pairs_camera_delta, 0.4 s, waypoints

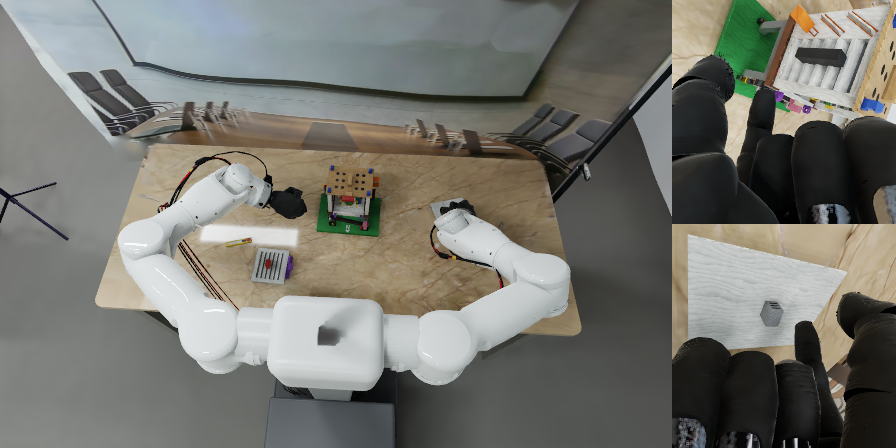R 378 -40 1375, -45 -33 83, -88 -1 -48, 27, tips 7 -128 188, 10 -164 189, -3 -130 114, 11 -124 105, 25 -126 96. L -128 -66 1312, 8 -6 99, 96 27 -6, 24, tips -14 140 200, -13 162 187, -25 138 99, -4 131 97, 12 130 94. Camera 1308, -1 -47 -88

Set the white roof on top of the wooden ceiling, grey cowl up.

R: position x=+52 y=+20 z=+32 rotation rx=+1.4 ry=+21.6 rz=-14.3 grip=+7 thumb thumb_x=-1 thumb_y=+1 thumb_z=+0 index index_x=-1 index_y=-2 index_z=+1 little little_x=+0 little_y=+0 little_z=+0 | L: position x=-1 y=+2 z=+1 rotation rx=-0.1 ry=-0.1 rz=+0.1 grip=+3 thumb thumb_x=+0 thumb_y=+0 thumb_z=+0 index index_x=+0 index_y=+0 index_z=+0
